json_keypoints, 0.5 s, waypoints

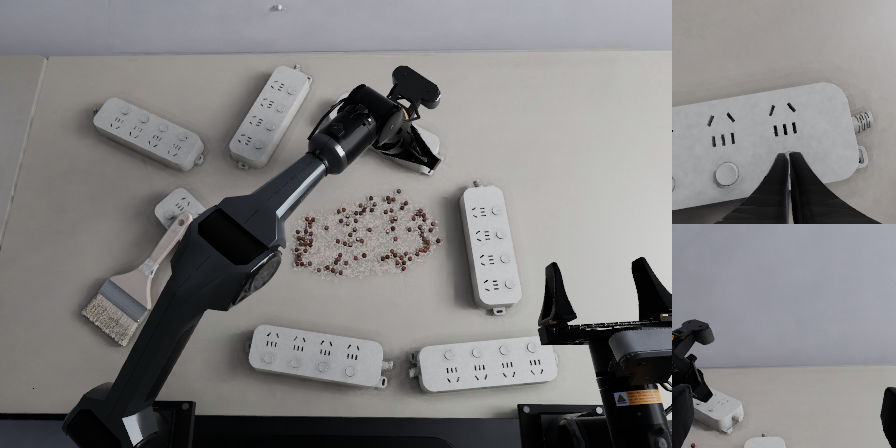R 188 -285 250, 100 8 -1, 8 -99 -9, 100. L 471 -85 69, 39 -32 -86, -64 -77 0, 0. Camera 3 2 875, 36 3 -93, 1 -100 -3
{"right": {"points": [67.9, -295.0, 251.2, 182.7, -225.6, 255.1, 192.4, -344.5, 244.9]}, "left": {"points": [424.6, -46.9, 173.1, 464.8, -93.1, 69.4, 477.6, -77.7, 69.4]}}

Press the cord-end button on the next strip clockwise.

{"right": {"points": [68.0, -295.0, 251.3, 182.7, -225.6, 255.2, 192.4, -344.6, 245.0]}, "left": {"points": [427.9, -49.3, 148.5, 466.4, -94.2, 43.7, 479.2, -78.8, 43.7]}}
